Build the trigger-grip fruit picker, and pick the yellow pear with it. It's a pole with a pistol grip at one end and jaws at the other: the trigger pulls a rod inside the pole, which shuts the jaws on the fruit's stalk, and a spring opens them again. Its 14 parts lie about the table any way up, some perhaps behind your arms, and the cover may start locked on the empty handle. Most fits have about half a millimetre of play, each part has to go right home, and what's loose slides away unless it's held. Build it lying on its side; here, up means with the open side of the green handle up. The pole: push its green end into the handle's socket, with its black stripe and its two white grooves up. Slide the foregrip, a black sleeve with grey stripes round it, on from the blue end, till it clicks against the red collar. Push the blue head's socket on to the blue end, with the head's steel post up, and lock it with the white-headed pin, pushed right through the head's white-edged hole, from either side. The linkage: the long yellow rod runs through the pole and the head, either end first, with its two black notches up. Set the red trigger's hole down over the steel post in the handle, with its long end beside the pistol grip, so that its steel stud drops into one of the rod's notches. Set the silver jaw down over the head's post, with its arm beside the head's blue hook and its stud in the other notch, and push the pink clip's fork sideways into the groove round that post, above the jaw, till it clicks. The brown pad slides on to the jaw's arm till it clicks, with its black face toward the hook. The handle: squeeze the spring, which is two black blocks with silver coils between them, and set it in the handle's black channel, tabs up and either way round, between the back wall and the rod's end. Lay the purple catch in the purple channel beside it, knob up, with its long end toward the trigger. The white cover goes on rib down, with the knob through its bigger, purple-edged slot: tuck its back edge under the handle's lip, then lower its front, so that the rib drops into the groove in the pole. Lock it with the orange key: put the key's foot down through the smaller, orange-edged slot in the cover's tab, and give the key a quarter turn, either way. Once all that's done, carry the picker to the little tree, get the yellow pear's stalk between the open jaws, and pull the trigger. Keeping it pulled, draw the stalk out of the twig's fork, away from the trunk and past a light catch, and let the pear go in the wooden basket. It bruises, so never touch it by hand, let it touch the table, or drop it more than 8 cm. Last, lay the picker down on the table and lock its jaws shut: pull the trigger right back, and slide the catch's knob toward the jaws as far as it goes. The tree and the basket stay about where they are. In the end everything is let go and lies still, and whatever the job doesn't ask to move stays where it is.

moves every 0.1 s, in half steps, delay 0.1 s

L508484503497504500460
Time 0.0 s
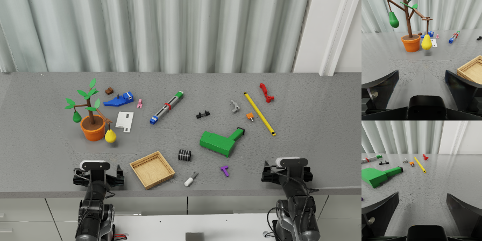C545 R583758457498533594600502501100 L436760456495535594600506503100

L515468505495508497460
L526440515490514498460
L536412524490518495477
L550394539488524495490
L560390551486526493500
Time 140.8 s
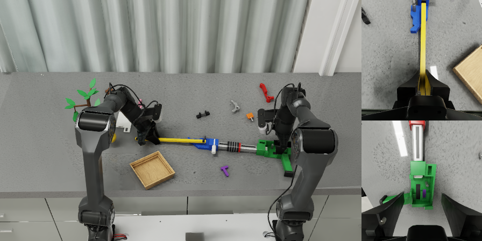C545 R585758480500600504515496599077 L480767492551586492487498401010

R497516500496500501500
R496532501493498501500
R497544503493498501500
R497550503
R498542504
R498536504
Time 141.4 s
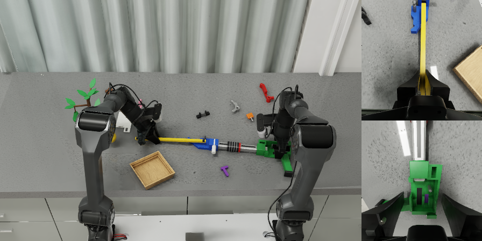C545 R585764479500600499515501599077 L480767492551586492487499401010

R497520503
R497510503
R497504503
hold
hold
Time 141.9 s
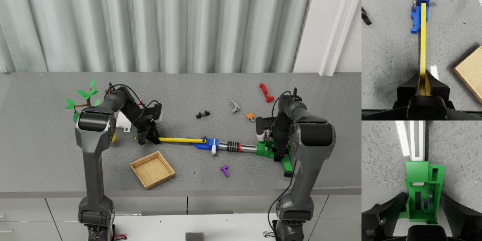C545 R585768480500600499515501599077 L480767492551586493487499401010

R498502501501500502460 L504504499502500509491
R498502501501500502460 L509508498503500516491
R497500500500500500460 L510508499503500516491
R497500500500500500460 L508508503503500510491
R499500498500500500460 L502506506502498506491
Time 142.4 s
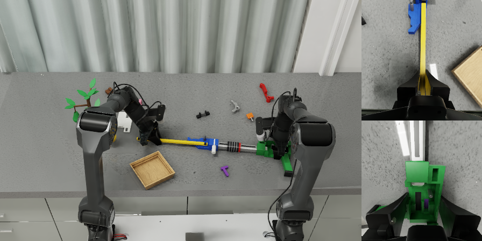C545 R585768480500600500515500599058 L481767491547588492486498401010

R500500500500500500460 L501506507
L499506508
L498506507
L498506507
L498506507
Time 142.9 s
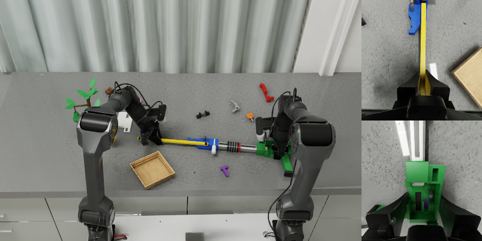C545 R585768480500600500515500599058 L482767491546588492487498401010

L498506507
L498504504
L500504503
hold
hold
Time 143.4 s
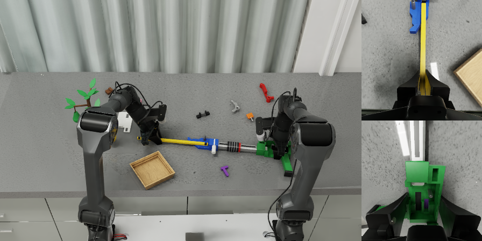C545 R585768480500600500515500599058 L482767492545589493487499401010

hold
hold
L499504498
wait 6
L503502497
L507502496
L511500498
L513500497
L513500497
L514500498
L519500497
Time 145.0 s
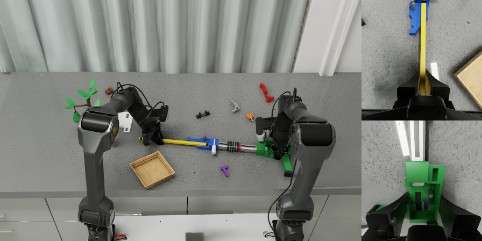C545 R585768480500600500515500599058 L483768491545589493487499401010

L524500498
L536500496
L547498494
L556498494
L560498493
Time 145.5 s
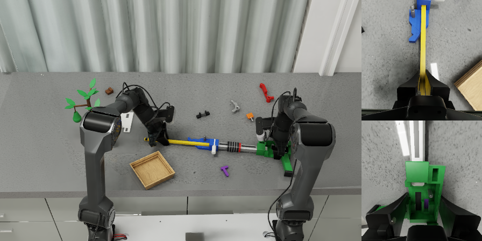C545 R585768480500600500515500599058 L489768491545589493487499401010

L559498495
L556498494
L541498496
L533498498
L523498499
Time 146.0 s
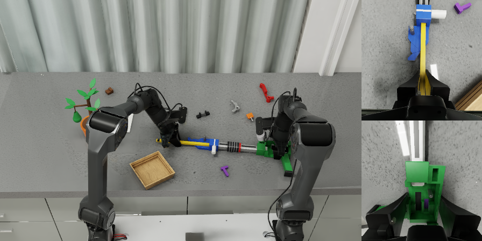C545 R585768480500600500515500599058 L499768489545589493487499401010

L518498500
L514498501
L511498501
L507498502
L507498502
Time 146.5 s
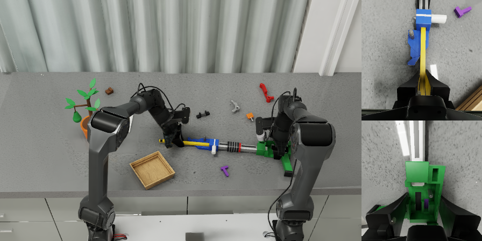C545 R585768480500600500515500599058 L501768489545589493487498401010

L507498502
L505498503
L504498502
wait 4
L498498501500500500521
L498500501500500500521
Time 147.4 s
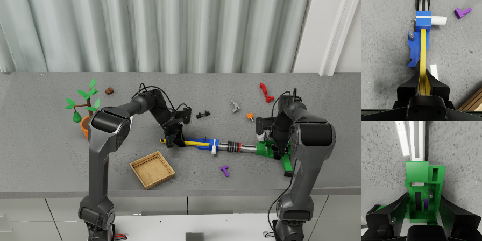C545 R585768480500600500515500599058 L502768489544589493487499401012

L498498501500500500515
hold
L500496503
hold
hold
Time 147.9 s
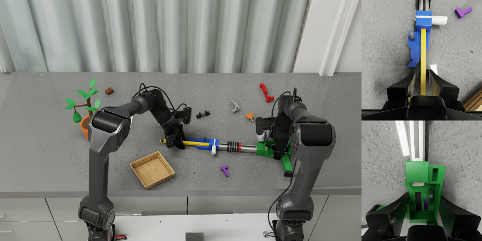C545 R585768480500600500515500599058 L502768489544589493487499401029

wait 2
L484488500501500504500
L470476502502500509500
L446474504503500516500
L427476507504500520500
L423482508504500523500
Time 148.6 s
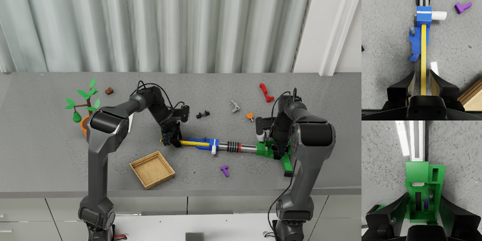C545 R585768480500600500515500599058 L498765490539592494487499401029

L427488507504500523500
L450502503503500516500
L469514500502500509500
L485514497
L490512498
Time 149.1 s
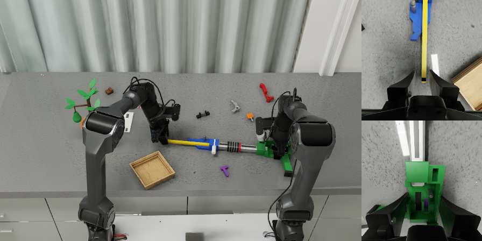C545 R585768480500600500515500599058 L487765491529596496487499401029

L493506501
L493504501
L494504500
L494504500
L494504500
L497502500
hold
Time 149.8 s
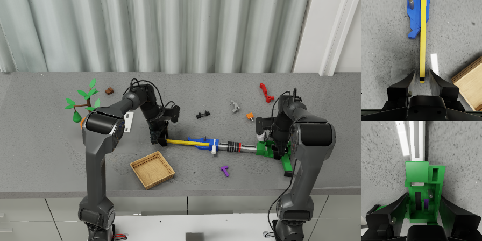C545 R585768480500600500515500599058 L486766491528596495487499401029

hold
hold
L500500500500500500471
L500500500500500500471
L500500500500500500486
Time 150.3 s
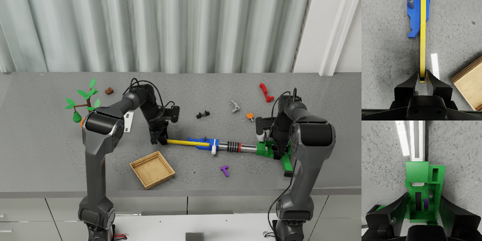C545 R585768480500600500515500599058 L486766491528596496487499401012

L500500500500500500492
L500500500500500500492
L500500500500500500492
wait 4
L523500496
L546498492
L569498491
L583498489
L590500488
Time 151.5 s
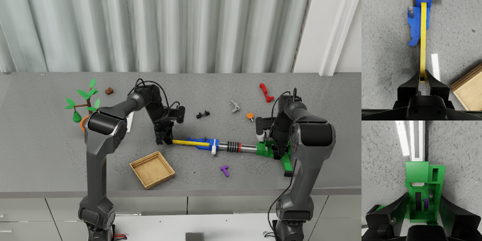C545 R585768480500600500515500599058 L492765490528596497487500401009

L590500488
L590498488
L589498490
L586496489502502499492
L585496488
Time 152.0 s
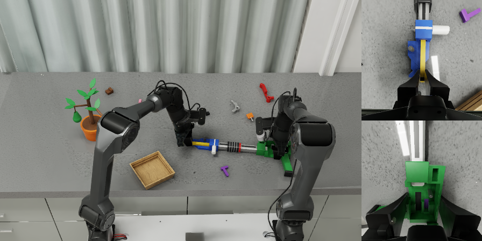C545 R585768480500600500515500599058 L510765488528596496487500401009

L575496489
L566496488
L540496492
L522498495
L510498497
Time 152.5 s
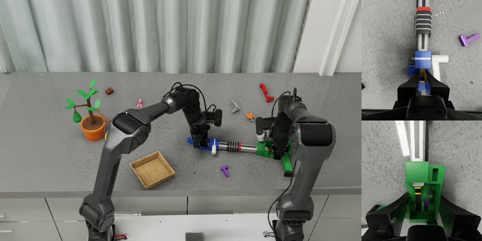C545 R585768480500600500515500599058 L522765487528596497486501401009

L509496498
L509496498
L507498496
L506498498
L504498499
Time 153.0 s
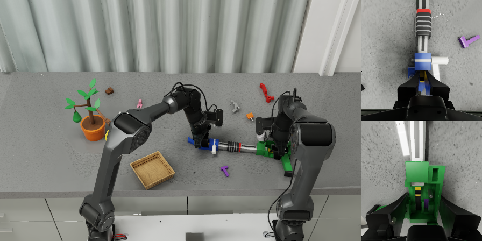C545 R585768480500600500515500599058 L523765487528596497486501401009

L503498497
hold
hold
hold
R500500500500500500519 L500498500500500500514
R500500500500500500519 L500500500500500500506
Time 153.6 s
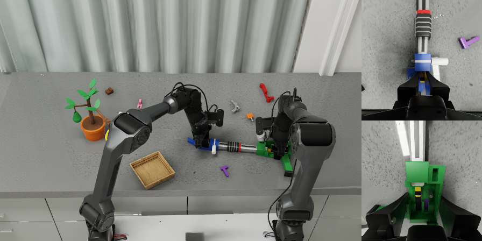C545 R585768480500600500515500599059 L523765487528596497486501401010

R501500502500500500515
hold
R501478502 L494478505503498497500
R501456502 L490458506506496495500
R501430504507500499500 L490434506509496492500
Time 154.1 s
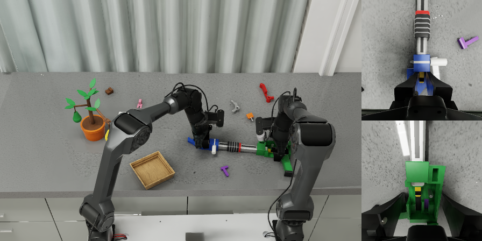C545 R585767480500600499515501599076 L523765486528596497486501401015

R500412506516502500500 L490416506514494488500
R499422527523512502500 L492420507514494488500
R500440550524520503500 L495430507512494490500
R499452582525534508500 L497456508509496492500
R498454605528542511500 L497476508505496496500
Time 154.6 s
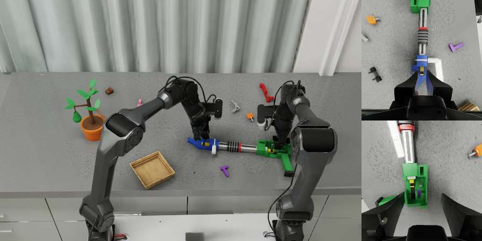C545 R585755485500600509521491597076 L522752486534594503488508401015

R499456630531552518500 L498488510
R501454649534560521500 L498492510
R505452662538564526500 L498492510
R506450666539566527500 L498492510
R507448668541568533500 L499494508
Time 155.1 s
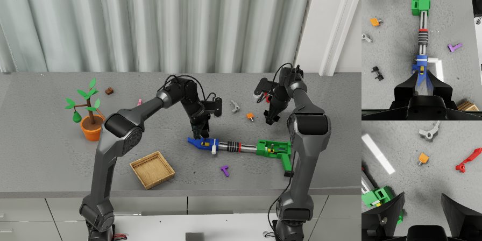C545 R585750511496597525556481581076 L522751486534594504488508401015

R508444669544570536500 L501494507
R511442667545570540500 L501494504
R513440663546568542500 L501496504
R514448646545562540500
R517452630545554537500
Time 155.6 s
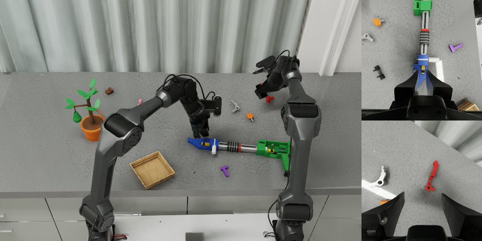C545 R585752542492590544590487542076 L522750486534594505489509401015

R516462605542544530500
R516466589541536526500
R512474563536524517500
R508480546532514510500
R509460532530508504500
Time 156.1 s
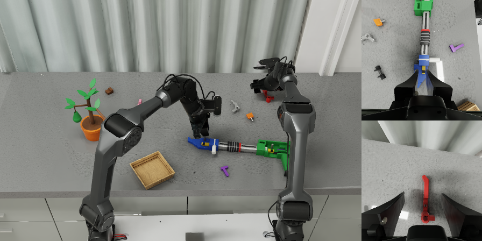C545 R586764557491584553599501516076 L522750487535594505489509401015

R509438526527504501500
R508420525528502499500
R508412525528502499500
R508412525528502499500
R510412523527502498500
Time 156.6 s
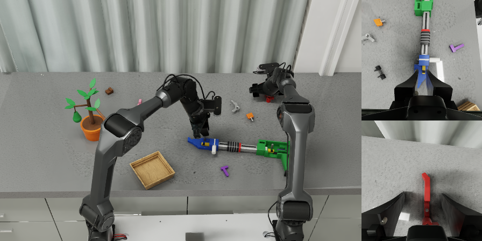C545 R586768558490583555599502515076 L522750487535594505489510401015

R508420519524502498500
R506436513517502498500
R504462507510502499500
R501484504
R501494504
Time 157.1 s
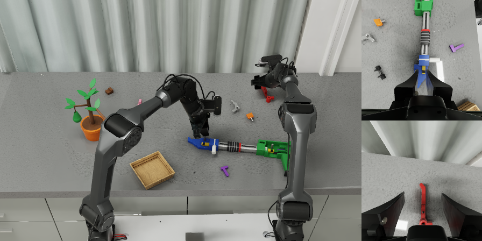C545 R587759560491577563599500514076 L522750487535594505489510401015

R500496503
hold
hold
hold
R500502500500500500460
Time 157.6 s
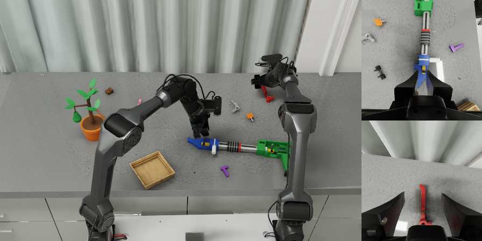C545 R587758561491577563599500514076 L522750487535594505489510401015

R500502500500500500460
R500502500500500500470
R500502500500500500490
hold
hold
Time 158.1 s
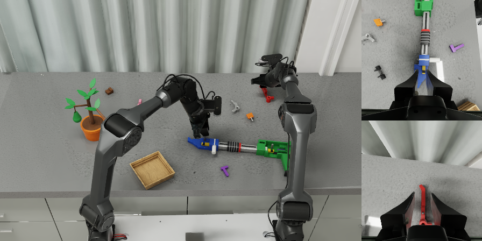C545 R587758561491577564599500514032 L522750487535594505489510401015

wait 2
R501518504
R503532510
R500548516
R497562515
R496556514
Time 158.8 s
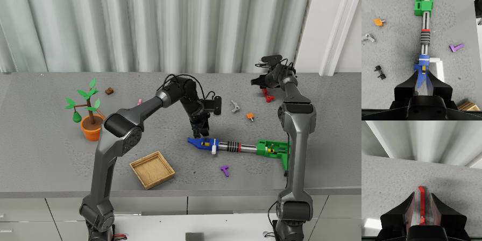C545 R587761563492576564599500513032 L522750487535594505489510401015

R495544512
R494528508
R493516504
R493506504
R491504502
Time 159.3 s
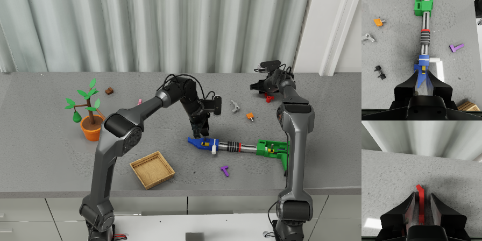C545 R588768564492577564599500512032 L522750487535594505489510401015

R491504502
R491504502
R493504501
R496502501
hold
hold
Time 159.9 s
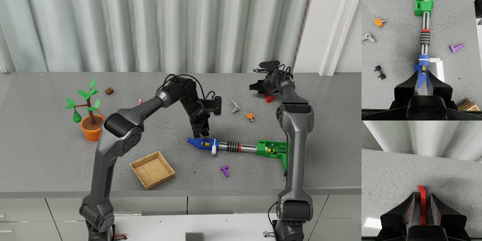C545 R587768564492577564599500513032 L522750487535594505489510401015

hold
hold
R500500500500500500467
R500500500500500500467
R500500500500500500482
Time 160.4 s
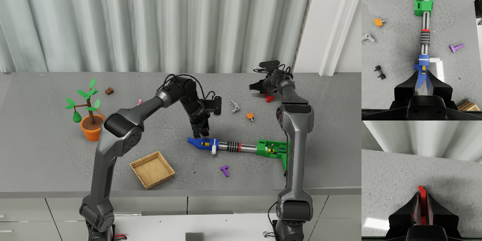C545 R587768565491577564599500513014 L522750487535594505489510401015

R500500500500500500490
R500500500500500500490
R500500500500500500490
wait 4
R496478498 L490504519508494501515
R493456498500500503490 L480506541514486501515
R460444484493502519490 L463504571527476501508
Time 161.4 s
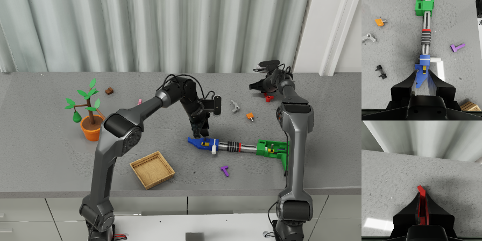C545 R587767565491577564599500514010 L522750488535593508490512401025

R429438469488504532490 L449498591534468500500
R389444450481508548490 L433482613546462498500
R361450440476508561490 L422466627554460496500
R349462429469508566490 L412444631564462492500
R349474419465506567490 L406426630573466490500
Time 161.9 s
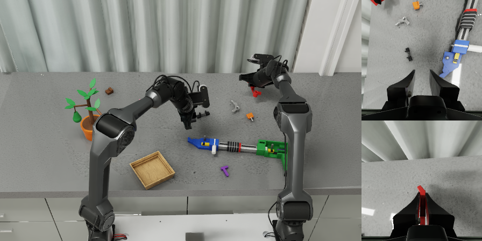C545 R569757559474578557596527508010 L509748507530587540512538408029

R352478411460504566490 L415412613578478486500
R355476405457504566490 L425404596578488483500
R359466400453504564490 L447412561577500479500
R358460396451504566490 L465420536575508477500
R362452389445502565490 L482434513565516478500
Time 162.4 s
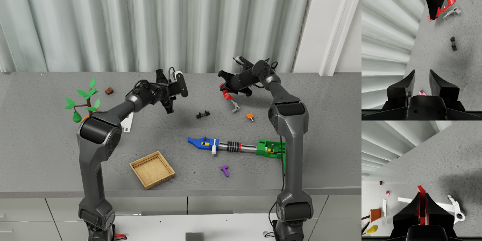C545 R540751543444572541576564492010 L492735525529556577528572437029

R406466418458498546490 L505452493546524479500
R407464414457496548490 L519460470537538476500
R406466406452496549490 L535478436531554471500
R396462391445494555490 L544492407525566468500
R399468392446492554490 L548508396515564469500
